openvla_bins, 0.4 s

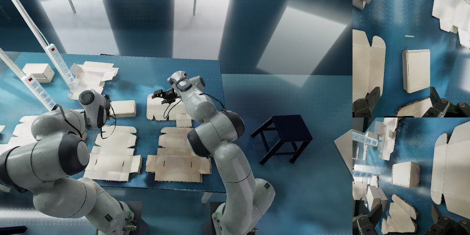R -129 -114 1261, -78 25 57, 63 32 71, 87. L -412 -53 1174, -6 8 99, -5 -100 8, 87. Camera 1170, 1 -56 -83

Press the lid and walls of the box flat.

128 128 128 128 128 128 254 128 128 128 128 128 128 254
